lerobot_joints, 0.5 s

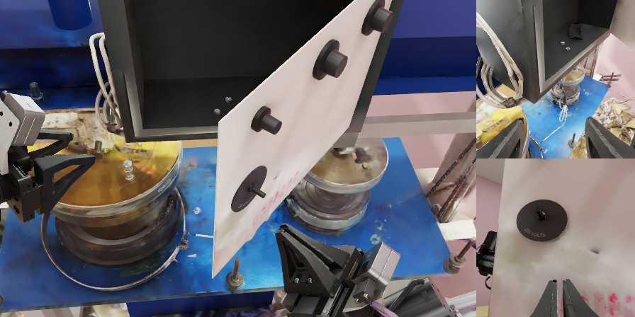R joints 102 42 31 64 31 -36, 43 -88 507, 40 61 68, 83 -56 1, 4. L joints -22 54 102 -62 28 6, 159 163 522, 63 -75 -22, -77 -64 1, 45. Camera -248 2 970, 66 -6 -75, -5 -100 5
{"right_j1.pos": 102.1, "right_j2.pos": 42.2, "right_j3.pos": 31.3, "right_j4.pos": 64.1, "right_j5.pos": 31.5, "right_j6.pos": -35.5, "right_grip.pos": 4, "left_j1.pos": -21.5, "left_j2.pos": 54.2, "left_j3.pos": 101.7, "left_j4.pos": -62.2, "left_j5.pos": 27.7, "left_j6.pos": 6.5, "left_grip.pos": 50}

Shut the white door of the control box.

{"right_j1.pos": 93.8, "right_j2.pos": 51.4, "right_j3.pos": 36.8, "right_j4.pos": 63.3, "right_j5.pos": 32.4, "right_j6.pos": -31.8, "right_grip.pos": 4, "left_j1.pos": -21.6, "left_j2.pos": 54.2, "left_j3.pos": 101.7, "left_j4.pos": -62.2, "left_j5.pos": 27.7, "left_j6.pos": 6.5, "left_grip.pos": 51}
